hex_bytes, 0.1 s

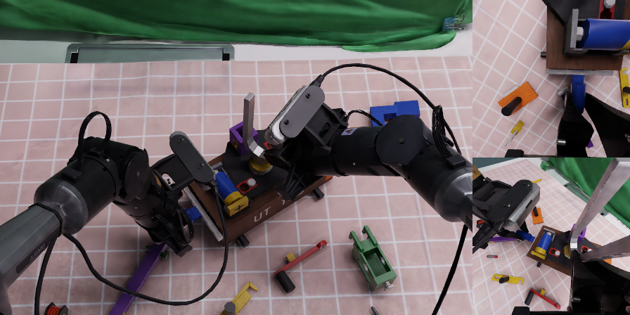R 54 726 420, -60 70 39, 55 1 83, 14. L -90 798 350, 22 97 14, 56 -1 -83, 21. Camera 861, 0 87 49, 100 0 0

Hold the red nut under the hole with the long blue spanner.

7FE7E67FE75D8068B0EAE800800800800800800FFF
